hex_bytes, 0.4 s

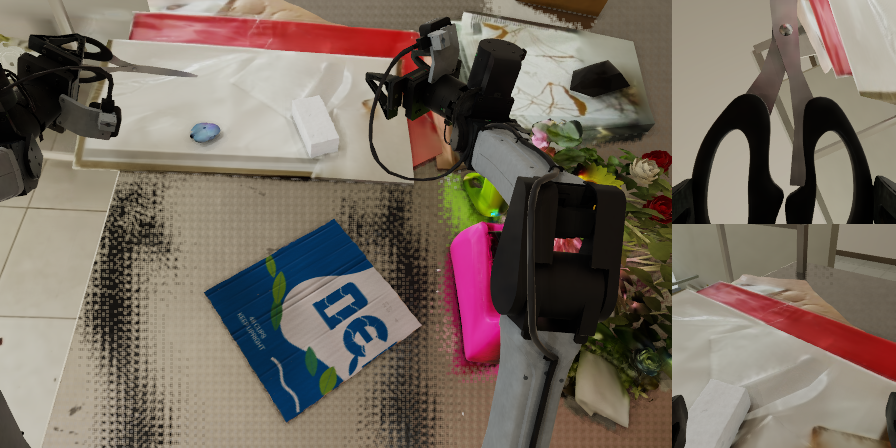R 146 534 637, -62 21 75, 77 1 64, 98. L -335 533 587, 16 20 97, -36 92 -13, 85. Camera 714, 8 84 53, 100 -9 0

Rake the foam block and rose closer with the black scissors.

80080080080080080000083C7F77D97C97FA73F8FC
